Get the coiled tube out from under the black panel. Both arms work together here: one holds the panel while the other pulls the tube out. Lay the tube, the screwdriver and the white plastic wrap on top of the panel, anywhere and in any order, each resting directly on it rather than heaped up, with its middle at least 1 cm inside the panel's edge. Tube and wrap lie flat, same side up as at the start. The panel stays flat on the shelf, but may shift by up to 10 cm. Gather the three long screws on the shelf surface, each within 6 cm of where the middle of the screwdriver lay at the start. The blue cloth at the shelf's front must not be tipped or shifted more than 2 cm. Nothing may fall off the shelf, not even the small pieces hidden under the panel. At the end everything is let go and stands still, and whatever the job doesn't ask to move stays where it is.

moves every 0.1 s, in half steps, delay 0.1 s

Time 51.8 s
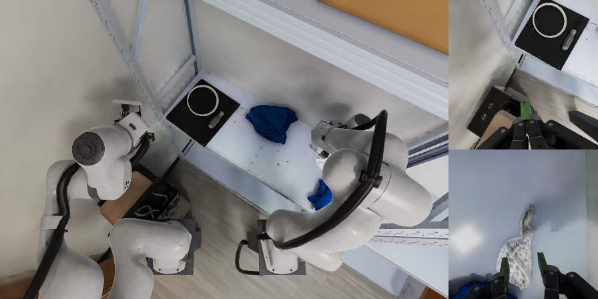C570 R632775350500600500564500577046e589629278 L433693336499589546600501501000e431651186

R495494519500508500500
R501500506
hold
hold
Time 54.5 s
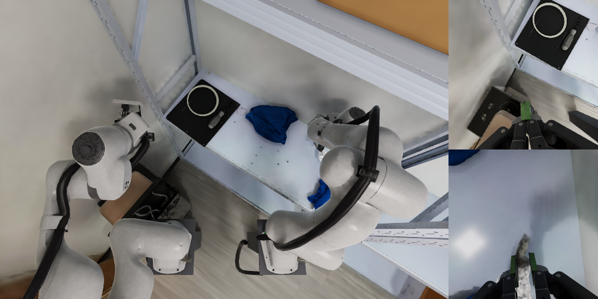C570 R628776355499600500567501574021e588630281 L433693336499589546600501501000e431651186

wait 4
R479486506
R456474512
R416456520500498500490
R398450521500496500490
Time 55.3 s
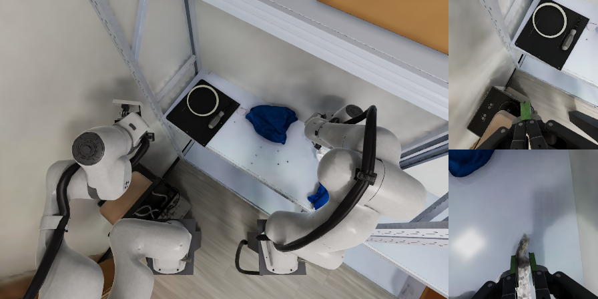C570 R625774357500600500567500574021e587629280 L433693336499589546600501501000e431651186

R385456526
R381464526500498500490
R379478529500496498490
R377486529
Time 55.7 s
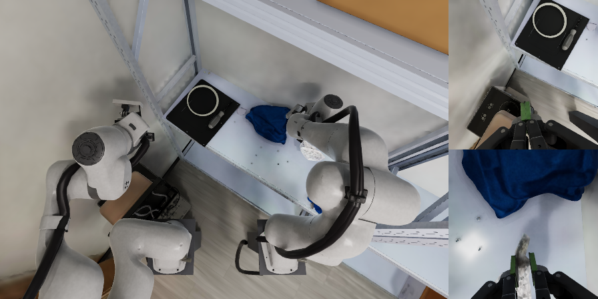C570 R599764363500600501565499576021e578625274 L433693336499589546600501501000e431651186

R379496529500498500490
R380498531498496500490
R378502533
R376500535500498500490
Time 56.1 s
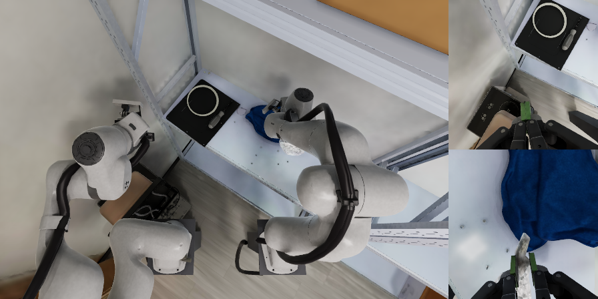C570 R573763369500600501563499578021e573626275 L433693336499589546600501501000e431651186

R378500533500498500490
R382500530500496500490
R378500533
R376500535500498500490
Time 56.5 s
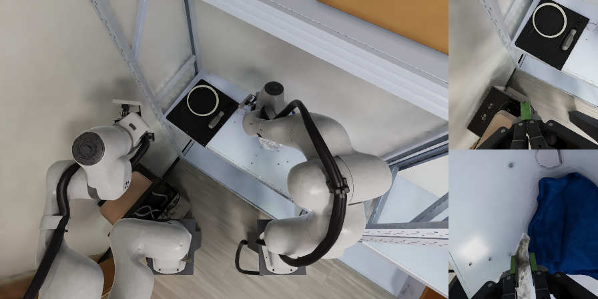C570 R550763375500600501561499579021e569628281 L433693336499589546600501501000e431651186

R378500533500498498490
R380500533500496498490
R378500533
R378500535498498500490
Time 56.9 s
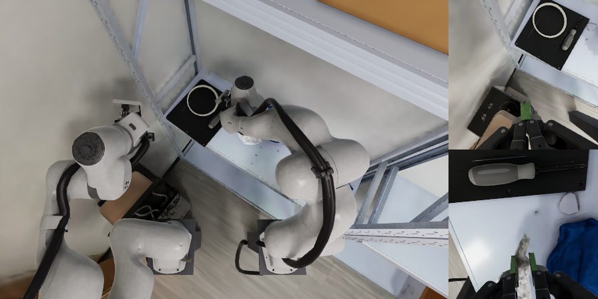C570 R521763382501600502559498581021e562634290 L433693336499589546600501501000e431651186

R378500535498498498490
R378498535500496498490
R376498535
R376498533500498500490
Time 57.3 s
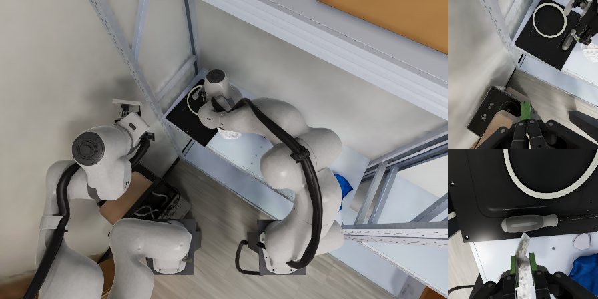C570 R495763389501600502557498582021e553642300 L433693336499589546600501501000e431651186

R380510534498496498490
R380518534
R396552532
R410576529500498500490
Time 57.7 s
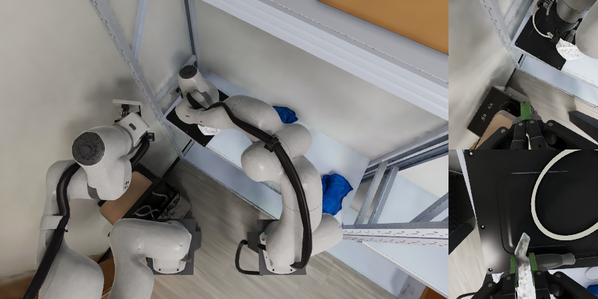C570 R470767395501600502555498583021e541656308 L433693336499589546600501501000e431651186

R445588520
R464578517
R485552509
R491540506
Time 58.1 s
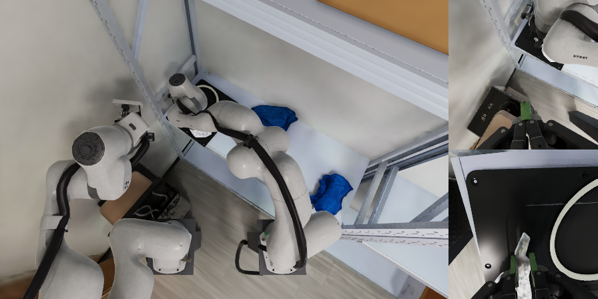C570 R459784398501600501555498584021e533673313 L433693336499589546600501501000e431651186

R496520503
R498508502
R500504500500500500522
R500502500500500500522
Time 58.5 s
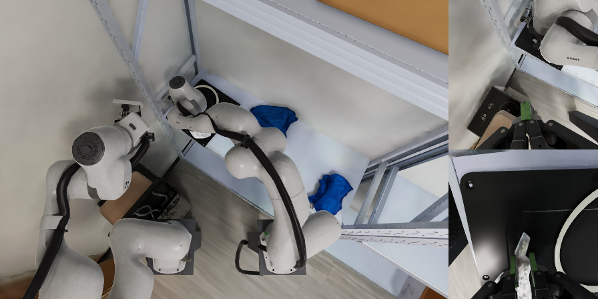C570 R459788399501600502555498584021e531676314 L433693336499589546600501501000e431651186

R500502500500500500521
R498502498500500500512
hold
hold
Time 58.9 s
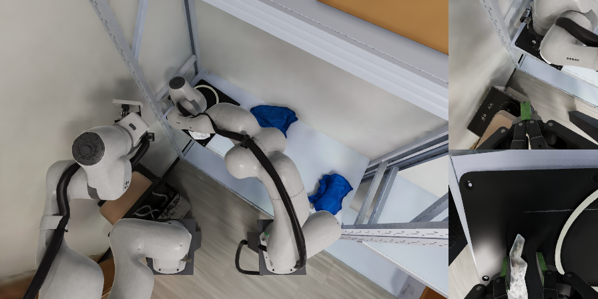C570 R459788398501600502555498584042e531677314 L433693336499589546600501501000e431651186

hold
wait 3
R504472499
R506446497
R536414485498506500500
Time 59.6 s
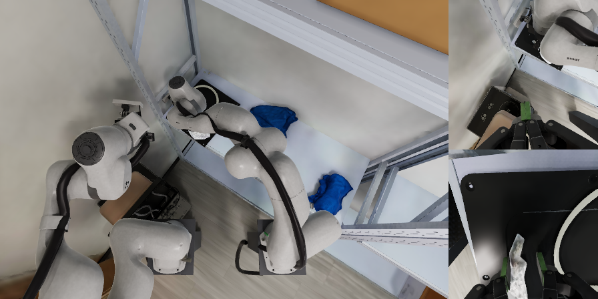C570 R459787399501600502555497584042e531676314 L433693336499589546600501501000e431651186

R564406472498512500500
R597420462498522500484
R605436454500530502484
R615470450500536502487
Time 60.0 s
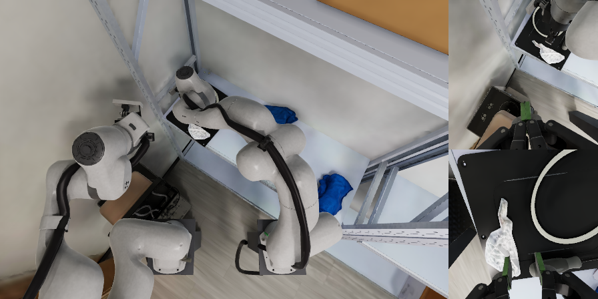C570 R470768395502600501562498578039e540658308 L433693336499589546600501501000e431651186

R621488449500540502500
R623500449500540502500
R621502451500538502500
R621500451500540502500
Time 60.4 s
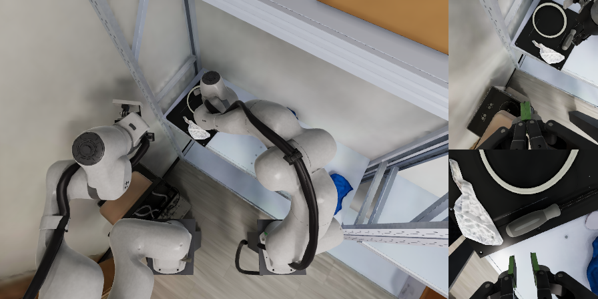C570 R498764385501600501584498554026e552640296 L433693336499589546600501501000e431651186

R621500451500540502500
R619500451500540502500
R621500449500540500500
R621500453500538500500
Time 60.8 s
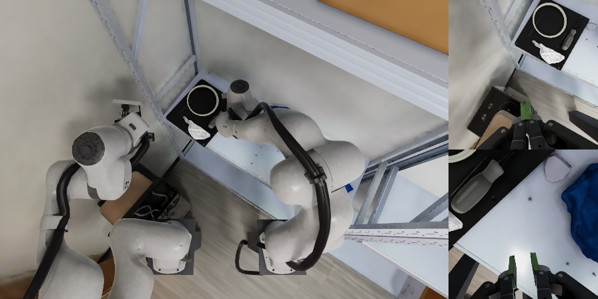C570 R523764375501600500596499527026e560631285 L433693336499589546600501501000e431651186

R619500453500538502500
R619502451500540502500
R619506451500540502500
R618520454502536500500
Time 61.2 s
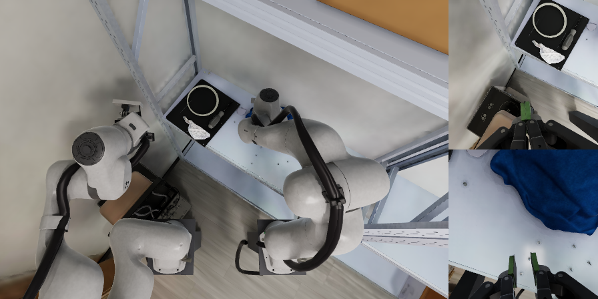C570 R549764366500600499600500498026e566626276 L433693336499589546600501501000e431651186

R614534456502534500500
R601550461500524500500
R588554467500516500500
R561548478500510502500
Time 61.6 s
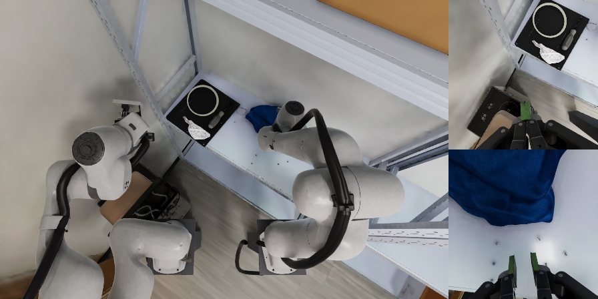C570 R572772357500600499597499476026e571625274 L433693336499589546600501501000e431651186

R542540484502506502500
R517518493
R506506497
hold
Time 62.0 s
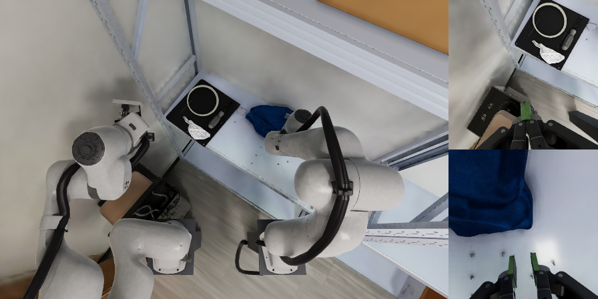C570 R579778354500600500596500472026e573627278 L433693336499589546600501501000e431651186

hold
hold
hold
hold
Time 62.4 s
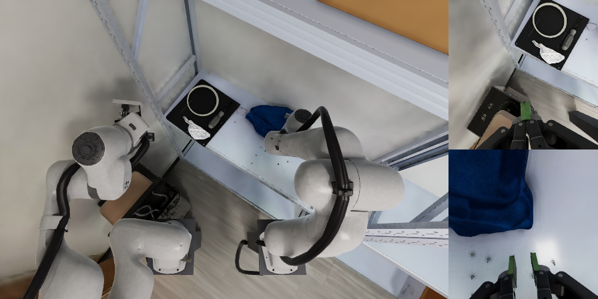C570 R579778355500600500596500472026e572627278 L433693336499589546600501501000e431651186

R478500500498488500500
R455502500500476500500
R427506503500462500500
R419510503500452498500
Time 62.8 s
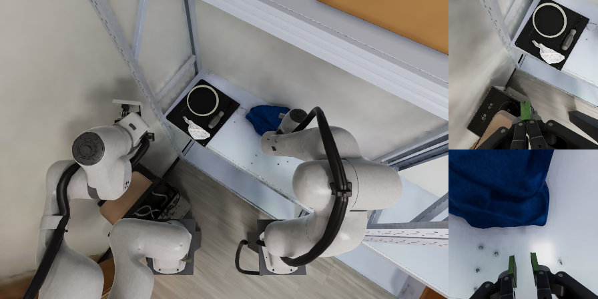C570 R572778354499600500599501485026e571627278 L433693336499589546600501501000e431651186

R440528503500466498500
R467544506500482500500
R497550505502494500500
R499542506
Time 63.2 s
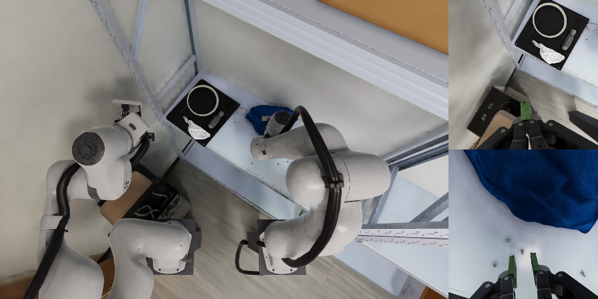C570 R562784354500600499600500506026e568629283 L433693336499589546600501501000e431651186

R500520502502500500475
R500510502500500500475
R503502504500500500478
R502502502500500500488
